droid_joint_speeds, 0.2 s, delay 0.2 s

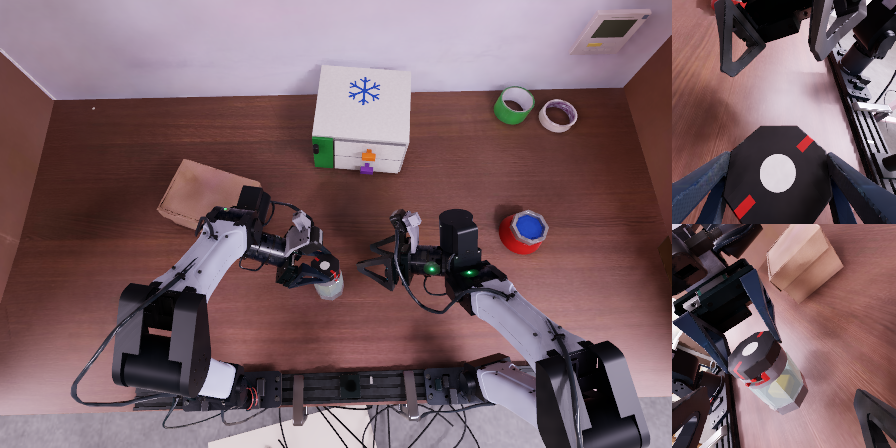R joints 13 77 28 9 -59 11, 246 -38 142, 18 93 -33, 63 -37 -69, 93. L joints -11 95 55 -52 63 71, 232 54 133, -18 -88 -45, -94 3 33, 58. Camera 29 34 894, 36 -1 -93, -2 -100 0

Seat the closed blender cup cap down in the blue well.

[0.02, -0.10, -0.31, 0.83, 0.18, 1.04, 0.00, 0.05, -0.31, -0.36, 1.11, 0.19, -1.61, 0.58]
